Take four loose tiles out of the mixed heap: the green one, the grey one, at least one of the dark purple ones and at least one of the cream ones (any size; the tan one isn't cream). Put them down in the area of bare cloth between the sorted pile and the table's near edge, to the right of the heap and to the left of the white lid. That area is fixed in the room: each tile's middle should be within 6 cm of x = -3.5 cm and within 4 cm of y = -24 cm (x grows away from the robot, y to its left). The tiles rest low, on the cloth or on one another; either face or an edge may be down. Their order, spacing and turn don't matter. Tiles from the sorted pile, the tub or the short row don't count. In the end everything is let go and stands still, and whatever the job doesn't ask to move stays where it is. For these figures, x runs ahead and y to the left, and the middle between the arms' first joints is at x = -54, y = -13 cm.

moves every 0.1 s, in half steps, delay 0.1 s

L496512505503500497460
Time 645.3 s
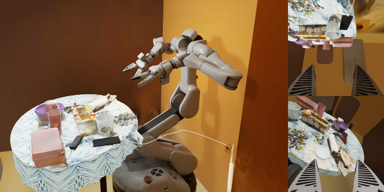C520 R460647760425561474441458569119e549617850 L479621634412536468534500406119e622599610

L493522508505502491460
L491524507506502489460
L490522505505502491460
L489524507508502490460
L488524510508502490481
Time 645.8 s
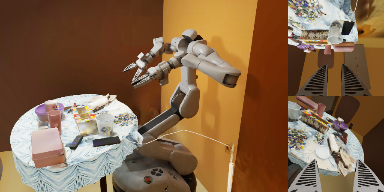C520 R460647760425561474441458569119e549617850 L477628636415545472532503405026e618594608

L491510507504502495500
L491512507504502495500
L490522509507500492500
L490524511508500490500
L488522510508500490500
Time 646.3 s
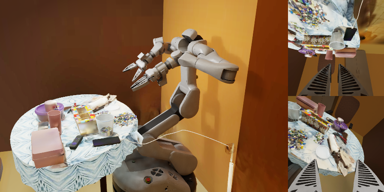C520 R460647760425561474441458569119e549617850 L475633638418552475532505405021e613588607

L488522510507500492500e474470497
L488522510507502492500e475476497
L485510507506500494500
L487518508507498492500
L476488502505496498500
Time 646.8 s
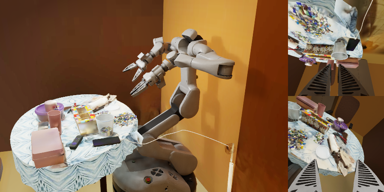C520 R460647760425561474441458569119e549617850 L475646642426564481533510406021e605583605

L470476500504496499500e463536485
L469476504506498500500
L476492508507500498500
L485510507506498494500e468546495
L488518509507496492500e463534495
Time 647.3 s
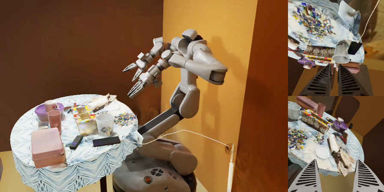C520 R460647760425561474441458569119e549617850 L471648643430569482536513408021e596589602

L487516512509496493500
L485512507509496493500
L482510502509496493500
L485506501506496496500
L488510504506494494500
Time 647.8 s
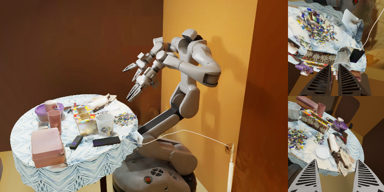C520 R460647760425561474441458569119e549617850 L469654646436576487539517409021e587591602

L487514506507494492500
L480504501506494494500
L482508504507494492500
L483510505507494492500
L483500500505494498500
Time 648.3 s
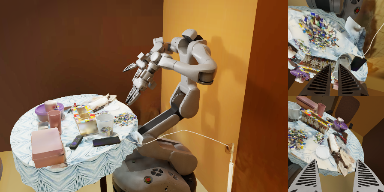C520 R460647760425561474441458569119e549617850 L467661649444583490545519413021e579588601

L489508502504494495500
L493522508506494489500
L481510506507494492500
L483512507507494492500
L488522509508494490500
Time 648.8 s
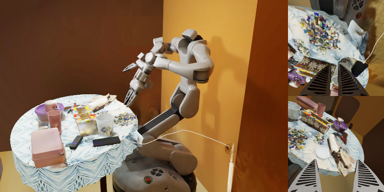C520 R460647760425561474441458569119e549617850 L465667651452587492550520416021e571586602

L490510505505494493500
L492516505503494491500e470480506
L487514506505494491500
L480510508507494492500
L487522512508494490500
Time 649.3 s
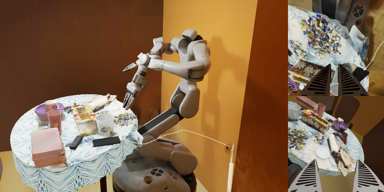C520 R460647760425561474441458569119e549617850 L462671652460591494556520420021e564584604

L491526512506494489500e462482512
L495518509503496491500e469472510
L478498507504496495500
L481512510505494493500
L489524513504494489500
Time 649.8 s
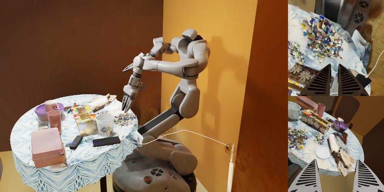C520 R460647760425561474441458569119e549617850 L460677654468595496561518423021e556581607

L493526512505494487500e458478521
L492526510505494487500e458470521
L476500506503494497500
L482508508502496494500
L489522513504496489500
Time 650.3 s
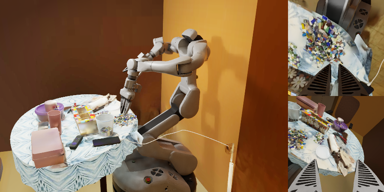C520 R460647760425561474441458569119e549617850 L458683656477597498567514427021e547579612

L491526512502496488500e457476531
L496526511502496488500e459470532
L476502508502496494500
L482508508500496494500
L495514509500498494500
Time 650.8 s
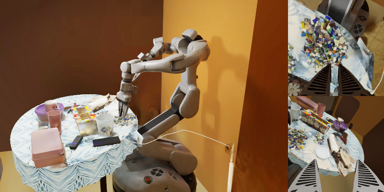C520 R460647760425561474441458569119e549617850 L456688658486599499571510430021e538576618

L501516509501498492500e473476527
L502518507502498490500e471470532
L480496508
L487502508501498498500
L495510507500498494500e477482528
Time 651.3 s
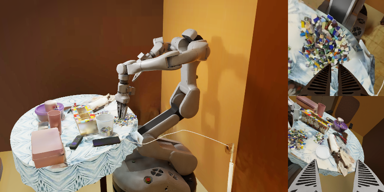C520 R460647760425561474441458569119e549617850 L455692660491600500573506432021e532573624

L500512506500498494500e476478532
L487498508
L489500507501500498500
L496506505e482486526
L501508504501500496500e484484526
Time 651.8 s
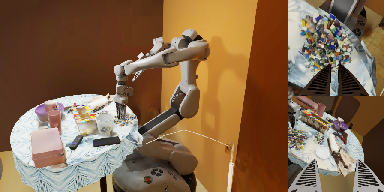C520 R460647760425561474441458569119e549617850 L456696660497600500574502433021e528571629

L489496507501500498500
L492500505
L499506504499498496500
L503510503e484492526
L502510507501500496500e483488528
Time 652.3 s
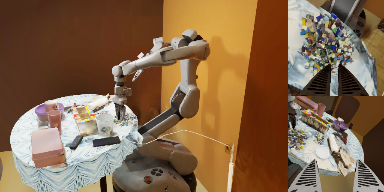C520 R460647760425561474441458569119e549617850 L455697661500600500575500434021e525569634

L490498509501500498500
L492500505
L499506502
L506506502e492496516
L506504502e493494514
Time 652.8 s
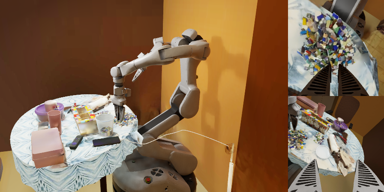C520 R460647760425561474441458569119e549617850 L454698661500600500575500434021e523569638

L494492506
L496496505
L499498504
hold
hold
hold
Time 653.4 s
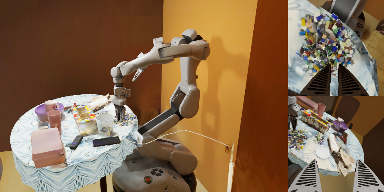C520 R460647760425561474441458569119e549617850 L454697662500600500575500434021e523568639

L500504500
L502506501
L502508501
L504512499e493498514
L503512499e492498516
L496502501
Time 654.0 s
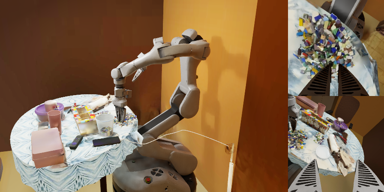C520 R460647760425561474441458569119e549617850 L454699662501600500575500434021e522567640

L498504499
L501508498
L503510499
L503512499e493502512
L501512496e493500514
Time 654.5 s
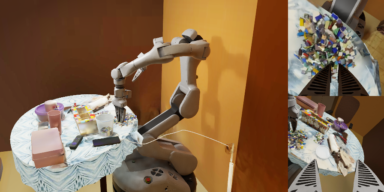C520 R460647760425561474441458569119e549617850 L455701662501600500575500434021e522567641

L500500500
L500500500
L498490499
L497490497
L499494496
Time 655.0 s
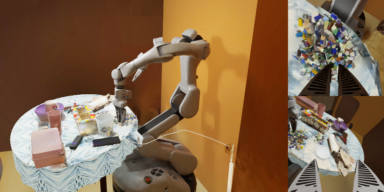C520 R460647760425561474441458569119e549617850 L455700663500600500575500433021e521566642

L501498496
L501500496
L501502496
L502506494499498497500
L504508495
L504508499
L504506499
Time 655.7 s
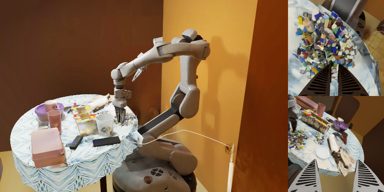C520 R460647760425561474441458569119e549617850 L454701662501600500575499434021e521567642

L504504499
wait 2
L503502499501500498495
L503500499501500498495
L500500500501500498495
L499500502500500500495
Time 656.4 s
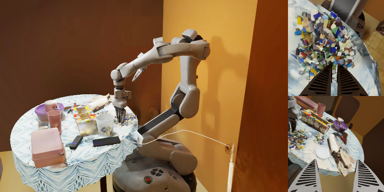C520 R460647760425561474441458569119e549617850 L455701662502600500575499434014e521567642

L499500502500500500495
L498500499500500500495
L499500497500500500495
L500500500500500500495
L500500500500500500508
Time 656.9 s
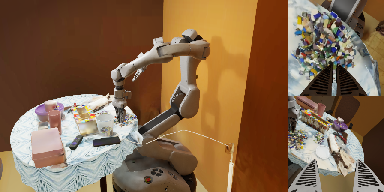C520 R460647760425561474441458569119e549617850 L455701662502600500575499434010e521567642

L500488500
L500476500
L499468497
L497466497
L497464497
